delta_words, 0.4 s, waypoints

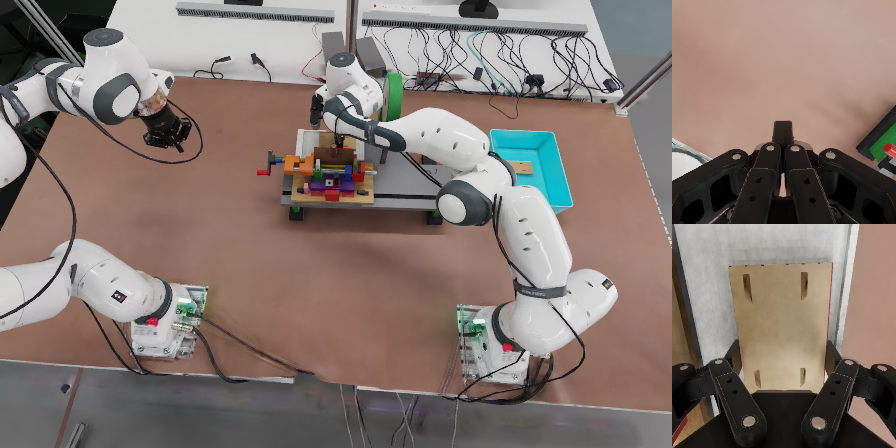R 20 975 753, 1 100 0, 3 0 100, 73. L -444 794 591, 0 100 1, 85 -1 52, 1. Camera 1113, 1 91 41, 100 -1 0

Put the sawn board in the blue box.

R left 2 up 2 near 4 tipnear 1 close 40 L right 0 close 1
